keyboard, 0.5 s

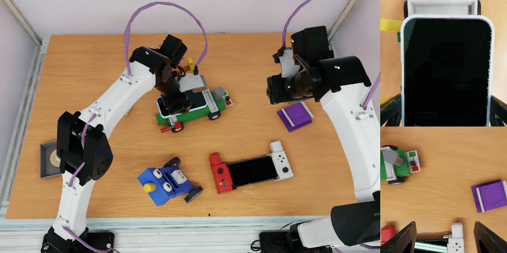R 238 621 373, -7 91 41, 99 0 17, 52. L -21 752 415, 32 94 8, 31 -3 -95, 75. Camera 863, 1 92 40, 100 -1 0

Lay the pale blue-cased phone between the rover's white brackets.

R> x1 L> d11 f14 w2 x14
